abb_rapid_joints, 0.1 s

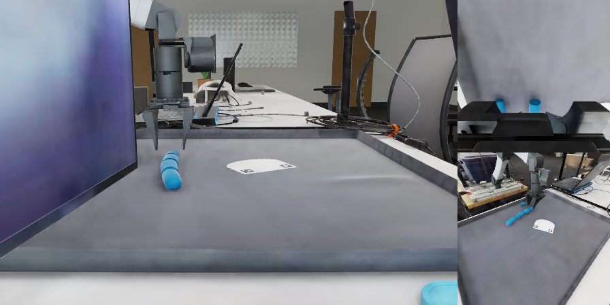R joints 10 132 114 -70 0 -83, 450 34 41, 2 0 -100, 100 4 2, 53. Camera 572 -838 193, 0 98 -19, 100 0 0
MoveAbsJ [9.9,132.4,113.7,-70.0,0.3,-82.5], vmax, fine, tool0;
g_MoveTo 52.7;

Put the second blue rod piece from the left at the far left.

MoveAbsJ [9.8,133.9,110.9,-65.3,0.4,-81.2], vmax, fine, tool0;
g_MoveTo 52.5;
